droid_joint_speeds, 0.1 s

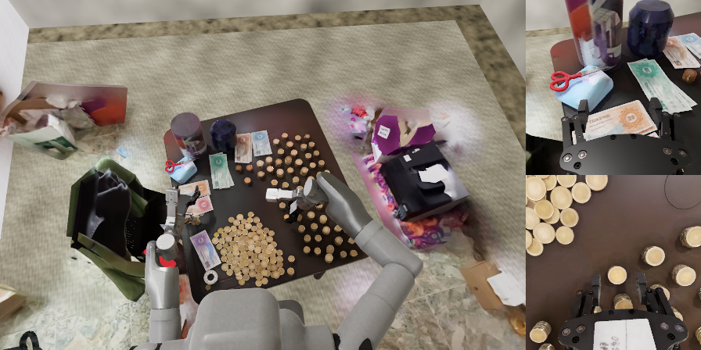R joints 68 45 -77 -84 18 43 62, 471 -153 54, 7 33 -94, 98 -19 0, 41. L joints -2 8 1 -102 -7 27 -9, 573 229 110, 96 -13 -24, -14 -99 0, 70. Camera 18 -40 1238, 47 -2 -88, -5 -100 -1

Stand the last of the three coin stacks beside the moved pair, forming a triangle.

[-0.14, -0.06, -0.02, 0.11, 0.00, -0.10, -0.14, 0.40, 0.00, 0.00, 0.00, 0.00, 0.00, 0.00, 0.00, 0.00]
